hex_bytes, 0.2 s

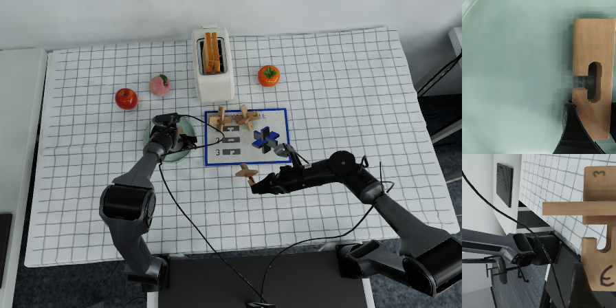R 65 767 154, -86 49 -14, 46 86 19, 28. L -194 956 344, -2 98 22, 99 -2 15, 28. Camera 974, -1 95 31, 100 1 0

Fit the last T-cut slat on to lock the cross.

800800800800800800FFF81685465B7C580E835FEA
